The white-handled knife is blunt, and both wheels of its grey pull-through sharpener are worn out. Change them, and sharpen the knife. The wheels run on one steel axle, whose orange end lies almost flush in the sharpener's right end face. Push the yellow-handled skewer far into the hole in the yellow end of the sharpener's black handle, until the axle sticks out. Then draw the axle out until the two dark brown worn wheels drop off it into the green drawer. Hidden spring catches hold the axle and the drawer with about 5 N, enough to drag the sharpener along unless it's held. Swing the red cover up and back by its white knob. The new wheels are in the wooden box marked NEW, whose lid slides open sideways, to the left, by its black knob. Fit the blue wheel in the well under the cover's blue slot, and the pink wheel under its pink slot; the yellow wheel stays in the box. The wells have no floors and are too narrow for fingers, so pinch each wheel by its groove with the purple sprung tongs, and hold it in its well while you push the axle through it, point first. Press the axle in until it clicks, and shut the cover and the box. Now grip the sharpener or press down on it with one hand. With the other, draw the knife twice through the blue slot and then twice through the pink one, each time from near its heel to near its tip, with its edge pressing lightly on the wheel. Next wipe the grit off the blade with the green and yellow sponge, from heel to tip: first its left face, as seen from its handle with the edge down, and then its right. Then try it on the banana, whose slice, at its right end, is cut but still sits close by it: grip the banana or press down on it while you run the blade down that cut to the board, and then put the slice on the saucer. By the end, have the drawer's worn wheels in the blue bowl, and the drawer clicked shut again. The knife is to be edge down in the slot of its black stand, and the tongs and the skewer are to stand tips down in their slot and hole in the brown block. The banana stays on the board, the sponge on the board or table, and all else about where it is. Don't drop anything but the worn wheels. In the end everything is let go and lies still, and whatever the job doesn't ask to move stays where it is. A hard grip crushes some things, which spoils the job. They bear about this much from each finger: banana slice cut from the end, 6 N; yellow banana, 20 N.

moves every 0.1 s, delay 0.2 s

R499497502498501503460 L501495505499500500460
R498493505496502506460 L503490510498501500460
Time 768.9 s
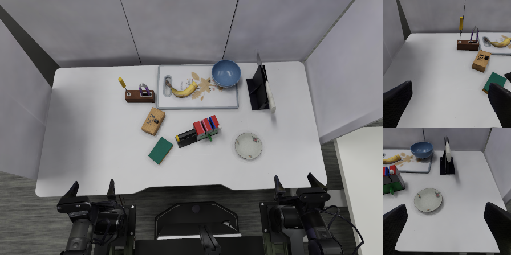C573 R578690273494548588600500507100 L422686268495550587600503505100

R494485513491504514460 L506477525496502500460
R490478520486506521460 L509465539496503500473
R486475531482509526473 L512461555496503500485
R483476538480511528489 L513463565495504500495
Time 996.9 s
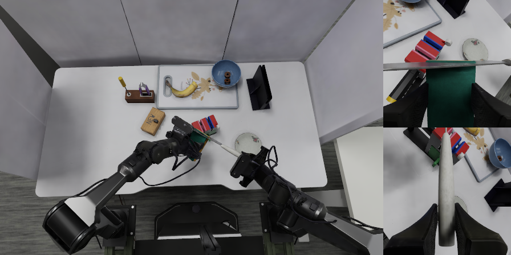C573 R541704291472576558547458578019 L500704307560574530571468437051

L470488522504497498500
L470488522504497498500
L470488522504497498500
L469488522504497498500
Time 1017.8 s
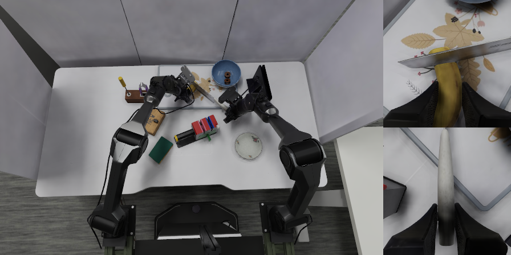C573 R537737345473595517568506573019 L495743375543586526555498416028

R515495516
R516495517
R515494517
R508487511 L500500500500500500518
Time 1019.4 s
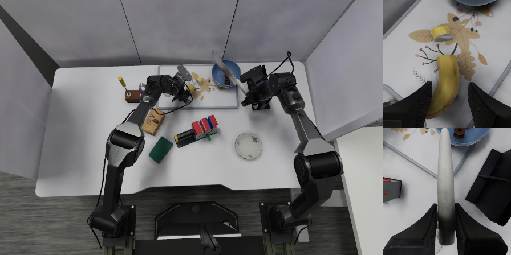C573 R558707348484596525588502547019 L491737372540587529562498422046

R549477497515530501490 L516490518509480496500
R533491500513521501490 L519489518510480493500
R520503503510513501490 L522489517510481492500
R509509506508506500490 L524489516510483490500
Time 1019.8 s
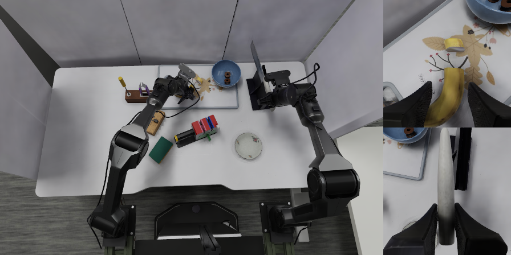C573 R574705346495593537599500514019 L495736377534584542577501437046

R504508508507502500490 L525489514510485489500
R503499510507501500490 L521492515509490492500
R503493510507501500490 L516495516507494494500
R502491510506501500490 L509495512505498497500
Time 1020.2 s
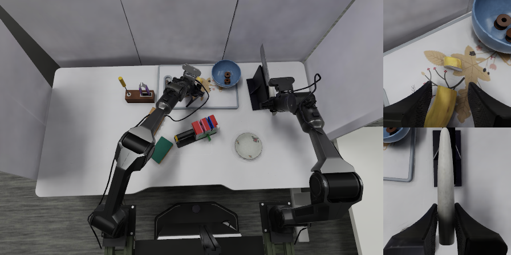C573 R576711345496592539599499510019 L502736380532578554588498452046

R502490509506501500490 L505492509505500498500
R502489509506501500490 L504489507505500498500
R502490508505501500490 L504487507505500498500
R502489508505500500490 L503488506504500499500
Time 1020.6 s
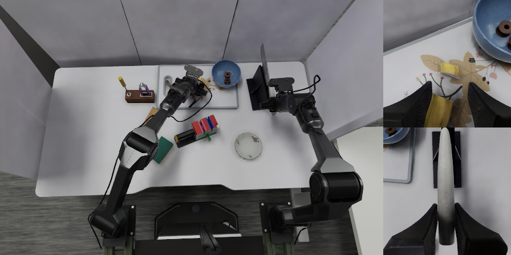C573 R576711345496592540600500510019 L503738381532577556588498453046

R502489508505500500490 L503488506504500499500
R502489508505500500490 L503489505504500498500
R502489508505501500490 L503490505504500499500
R502489508505501500490 L503490504504500499500
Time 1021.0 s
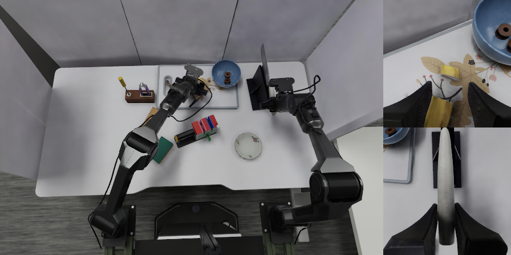C573 R576711345496592540600500510019 L503737382532576556588497453046

R501489508505500500490 L503490505504500499500
R501489508505500500490 L503490504503500499500
R501489508505500500490 L503490504504501499500
R502489508505501500490 L503490504504501499500
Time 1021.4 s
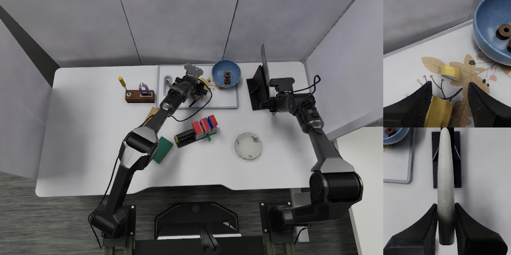C573 R576711345496592540600500510019 L503737382532576556589497454046

R502489508505500500490 L503490504504501499500
R501489508505500500490 L503490504504500499500
R501489508505500500490 L503490504504500499500
R501489508505501500490 L503491504503500499500
R501489508505501500490 L502492503
R501489508505500500490 L502492503
R501489508505500500490 L502492503
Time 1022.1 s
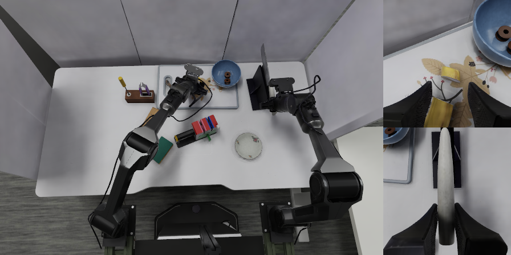C573 R576711345497592540600500509019 L503737382532575557588498453046

R501489508505500500490 L502492503
R501489508505500500490 L502492503
R501489508505500500490 L502492503
R501489508505500500490 L503492502
R502489508505500500490 L502493502
R501489508505500500490 L502494502
R501490508505500500490 L502494502
R501490508505500500490 L501494502
R501490507505500500490 L501494501
R501490507504500500490 L501495501
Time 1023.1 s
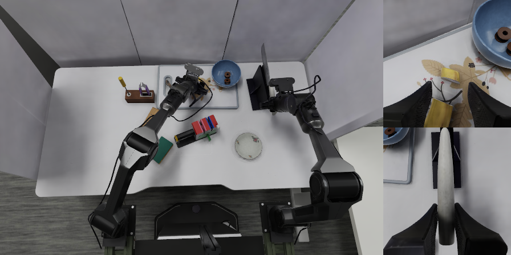C573 R576711345497592540600500509019 L504736383532575558588498453046

R501490506504500500490 L501495501
R501490506504500500490 L501495501
R503491508504500500490 L504500505
R505492509504499499490 L506504510
R505494510504499499490 L509511514
R504496511504498500490 L508521513
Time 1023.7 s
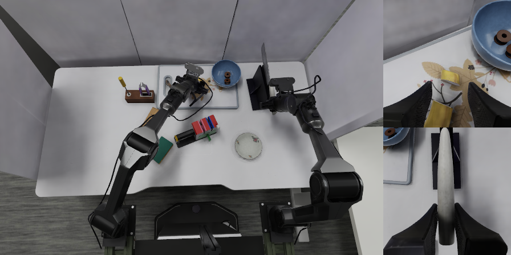C573 R577711346497591540600499510019 L505735385533573560588498453046

R503498510503499500490 L506523510
R502500510503499500490 L505521507497499501500
R500500509502500500490 L502514503
R500501509501500500490 L500509500
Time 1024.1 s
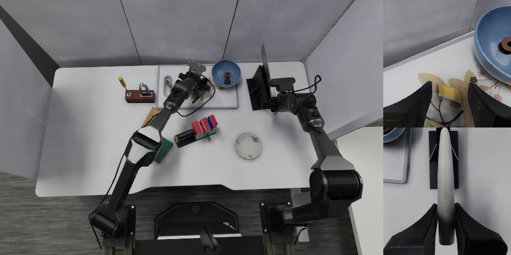C573 R578713346497592539599498511019 L507740390533573560588498453046

R499501509493500500490 L500506498
R499501509485500499490 L499504499
R499499507484501499490 L499504498499500501479
R499498503486501499490 L499505498499500502479
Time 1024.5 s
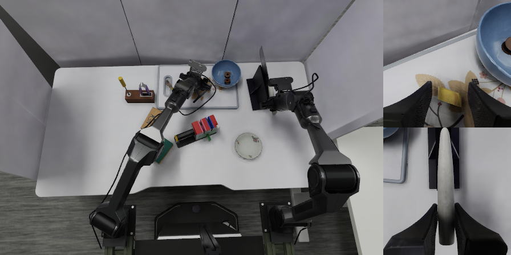C573 R578716348497595531599499511019 L508741390533573560589497454046

R500498501492500499490 L499506498499500502488
R500499500496500499490 L499505498
L499505498
R501498500 L499505498
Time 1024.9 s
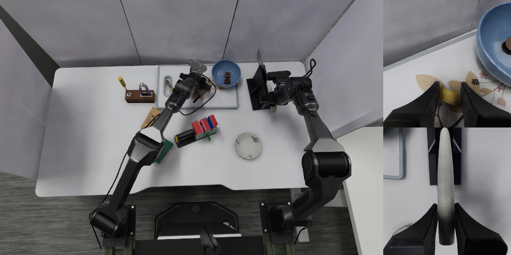C573 R577716349498598520599500511019 L508741390533573560589499454026

R502497500 L499500498
R502497500 L499494498
R501498500 L498484497
R501497500 L498475496
R501497500 L497464494
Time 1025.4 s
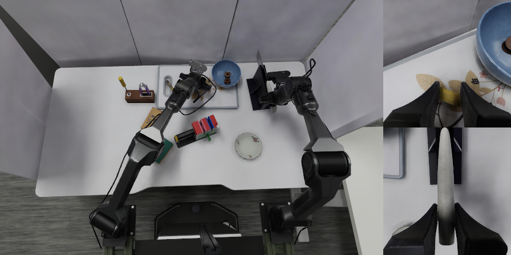C573 R577716349498598520599500511019 L508740390532574559589499454026

R501498500 L497456493
R501498500 L496454491
R501497500 L495457490
R502497500 L496465491
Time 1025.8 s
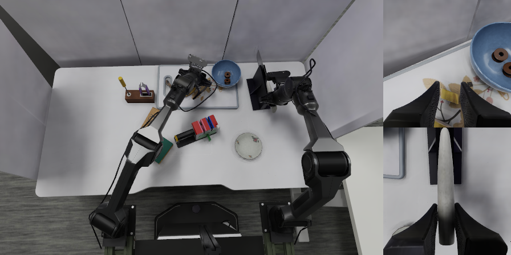C573 R577716349498598520599500511019 L507727389532573560589499454026

R502498500 L497471493
R501498500 L498482495
R501498500 L499491497
R501498500 L499496498
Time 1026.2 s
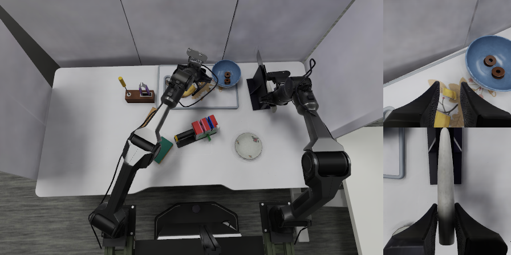C573 R577716349498598520599500511019 L506717387532574559589499454026

R501498500 L500498498
R501497500 L500498499
R502497500 L500498499
R501498500 L500498499
R501498500
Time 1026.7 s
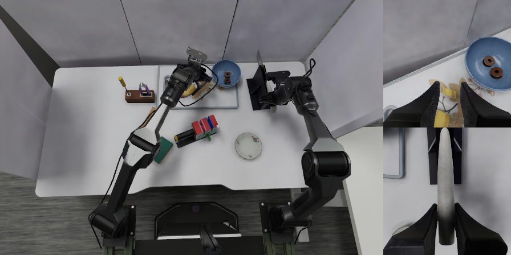C573 R577716349498598520599500511019 L506716387532574560589499454026

R501498500 L500501498
R501498500 L500501498
R501498500
R501498500
R501498501 L500501499
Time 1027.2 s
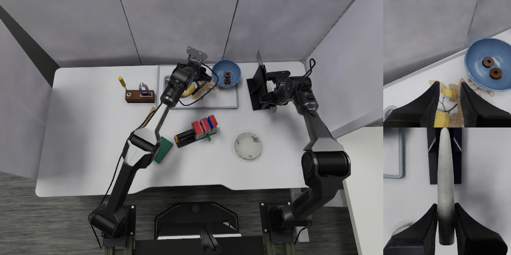C573 R577716349498598520599499511019 L506715387532574560589499454026

R500498501 L500502499
R500498501 L500501499
hold
R500498501
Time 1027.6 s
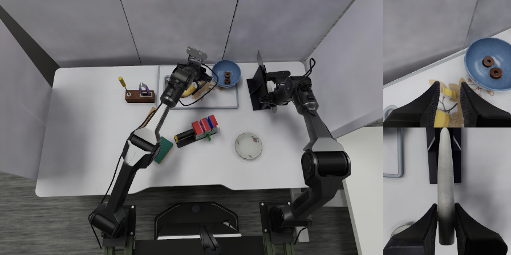C573 R578716349499598519599499511019 L506716387532574559589499454026

R500498501
R500499501
R500499501
hold
R500499501
R499499501
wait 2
R500499501500500500528 L499509499499500500521
R500499501500500500528 L499517498499501500521
R500499501500500500522 L498532498500502500512
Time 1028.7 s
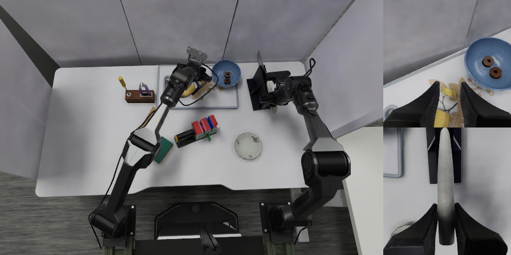C573 R578716349499598520599499511032 L506717386531575559589499454040

R500501499499500500505 L498538499
R500494496 L499540500502502498500
R500486494 L499539501502502498500
R503470490501502500500 L501531505502502498500
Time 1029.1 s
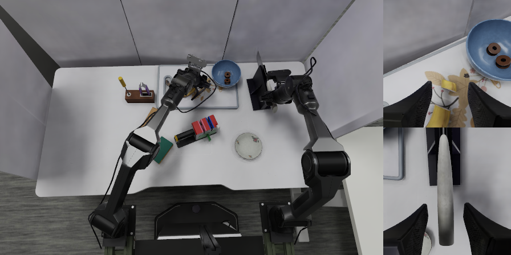C573 R578714350499598521599499511045 L506731384532576557587499451046

R507456487503503500500 L502526510
R523454484512509501500 L503522512
R537459482519514501500 L503515514
R547468478525519501500 L503509512
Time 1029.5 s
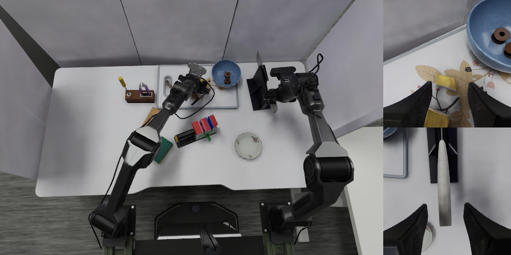C573 R579703347500597525600498508045 L507740385534575557586499450046

R548474478528520501500 L501507510
R536482482523516500500 L499505506
R526488487518512500500 L497503503
R513495493510506500500 L497501502
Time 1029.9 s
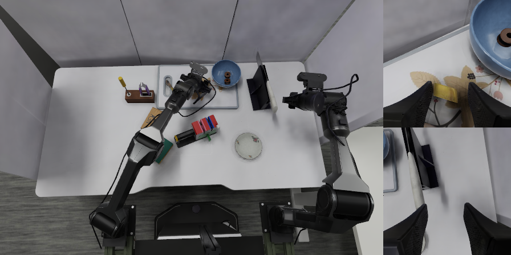C573 R595692340507586550599500487045 L509743389534574557586499449046

R506499497505503500500 L497500502
R502501499 L497500502
R501502499 L496500502
R500503499 L496500502
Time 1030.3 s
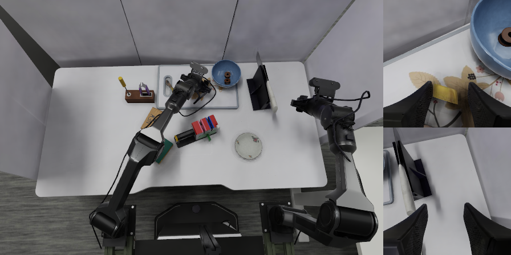C573 R598690338510582557598501482045 L509743389534574557586499449046

R501503499 L497500502
R501503499 L496500502500499499479
R501503499 L497500502500499499479
R501503499 L497500502500499499488
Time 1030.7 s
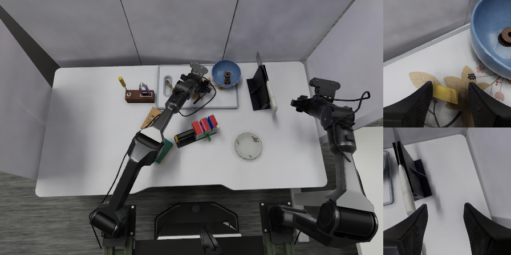C573 R598690338510582557598501482045 L509743389534574557586499449037

R501502499 L497500502
R501502499 L497500502
L497500502
L497499502
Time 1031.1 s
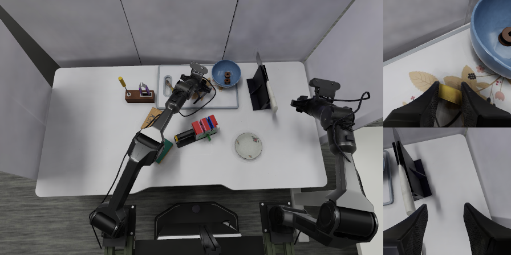C573 R598690338510581557598501482045 L509743388534575557586499449026

L497499502
L497499502
L497499503
L497498503
L497498503
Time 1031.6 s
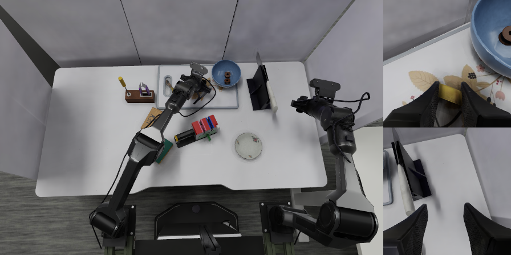C573 R598691338510581557598501481045 L509744388534575557586499450026

L497498503
L497498503
L497498503
L497498503
L497498503
L497498502
L498498502
L498499502
L498498502
L498498502
L498498502
L498498502
L498498502
L498498502
L499499501
L499498501
L499498501
L499498501
L499498501
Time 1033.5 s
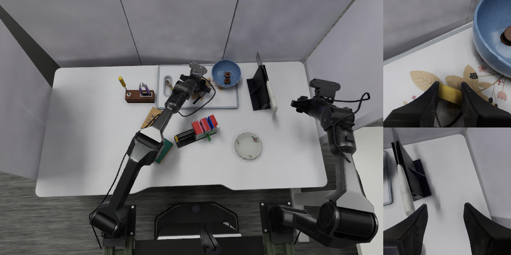C573 R598691338510581557598501481045 L508744389534574557587499450026

L499498501
L499498501
L499498501
L499498501
L499498501
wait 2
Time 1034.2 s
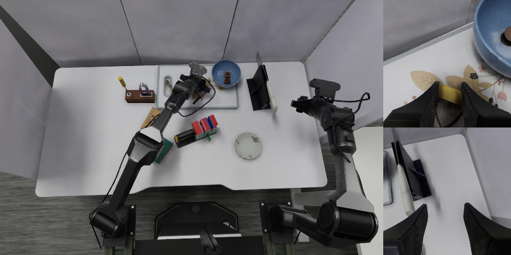C573 R598691338510581557598501481045 L508743389534574557587498450026

hold
L500496500
L500492500
L500488500
L500486500
L500485500
L500484500
L500487500
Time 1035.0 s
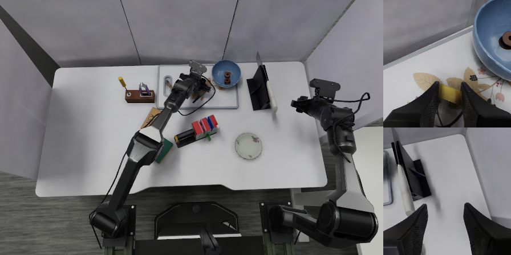C573 R598691338510581557598501481045 L508740389535574558587498450026

L500491500
L500495500
L500496499
L500496500
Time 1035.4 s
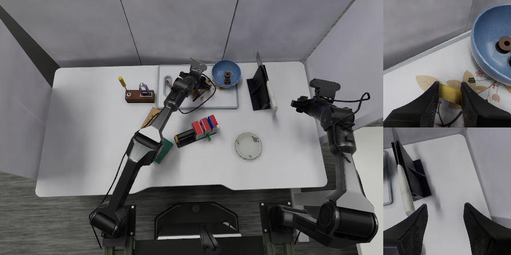C573 R598691338510581557598501481045 L508738389535574558587498450026

L500497500
hold
hold
hold
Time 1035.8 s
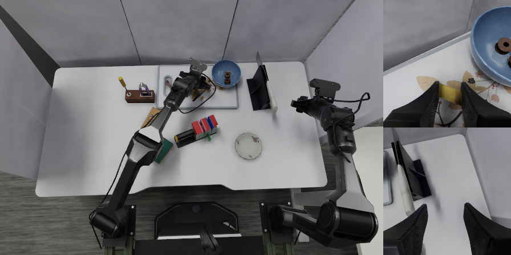C573 R598691338510581557598501481045 L508737389535574558587498450026

hold
hold
hold
L500502499
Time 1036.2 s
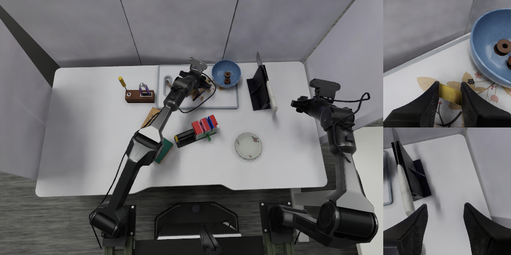C573 R598691338510581557598501481045 L508736389535574558587498450026

L500502499
L500502499
L500502499
L500502499
L500502499
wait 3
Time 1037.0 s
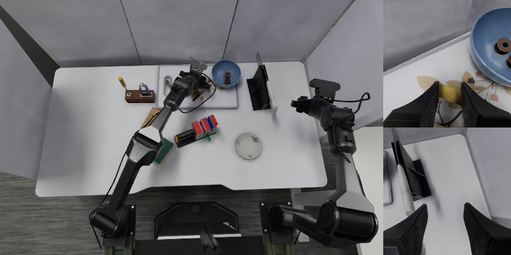C573 R598691338510581557598501481045 L508737389535574557587498450026

hold
L501498501
L501497501
L501498501
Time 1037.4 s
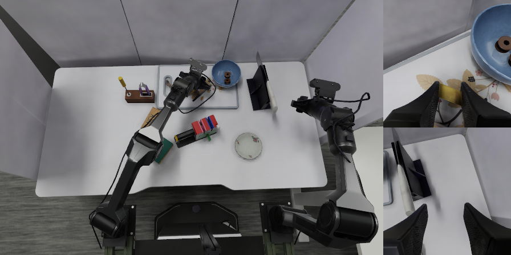C573 R598691338510581557598501481045 L508738389534575557587498450026

L500490499
L499482498
L498468495
L496458493
L497456489499501501500
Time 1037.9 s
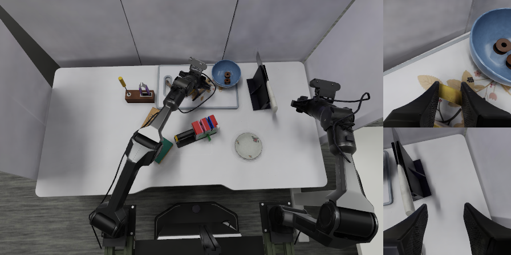C573 R598691338510581557598501481045 L508733389535574558587498450026

L500458487
L514471478498504501500
L527480472499507501500
L544491461500510501500
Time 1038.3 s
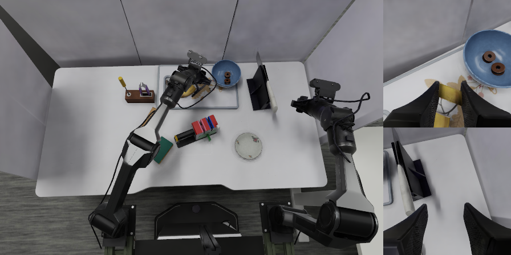C573 R598691338510581557598501481045 L508718385536574557586498449026

L553501453500512501500
L556506449500513501500
L555505448500513500500
L550503447501513500500
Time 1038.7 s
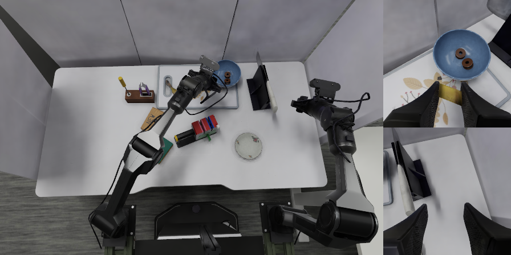C573 R598691338510581557598501481045 L523718372541575552580498440026

L547502445501512500500
L544502443501512500500
L542503440501513500500
L538504438501513500500
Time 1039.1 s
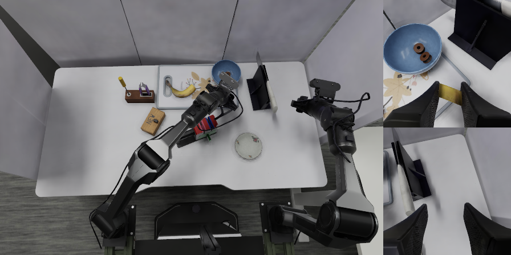C573 R598691338510581557598501481045 L539719355548575545571498429026

L536504437501513500500
L532504435501513500500
L529504434501513499500
L524506437501512499500
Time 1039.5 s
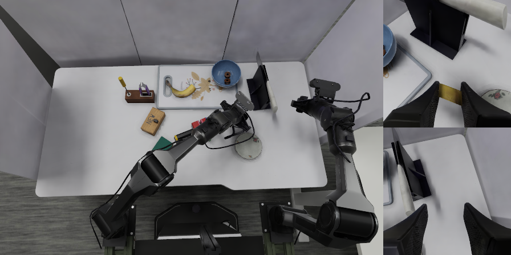C573 R598691338510581557598501481045 L552721334554575538560498420026

L521508441501511499500
L515516457501508500500
L510522472501506500500
L505529487501503500500
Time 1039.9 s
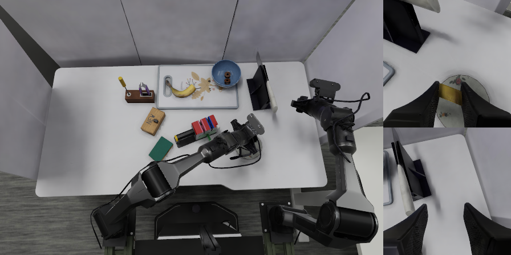C573 R598691338510581557598501481045 L560724315559575531549498413026

L502534496
L502536499
L501534499
L501522500
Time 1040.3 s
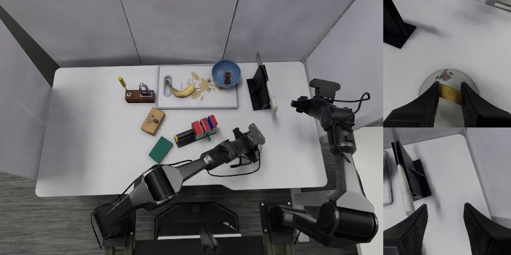C573 R598691338510581557598501481045 L561732312560574530548498412026

L500513499
L500507499
L500506499
L500505499
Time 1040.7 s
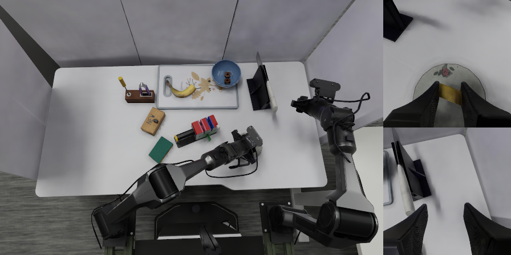C573 R598691338510581557598501481045 L561736312560574531548498412026

L500505499
L500505499
L500505499
L500505499
L500505499
L500504499
L501502499
hold
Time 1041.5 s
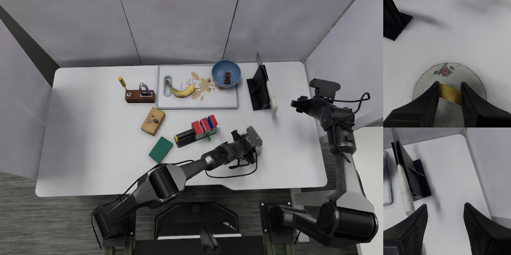C573 R598691338510581557598501481045 L560737312559575530548498412026

hold
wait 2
L501504500
L501509500
L501514500
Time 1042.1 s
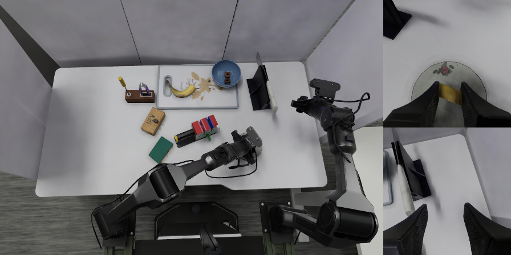C573 R598691338510581557598501481045 L561738312559575530547498412026

L500516500
L499515499
L499513499
L499508499
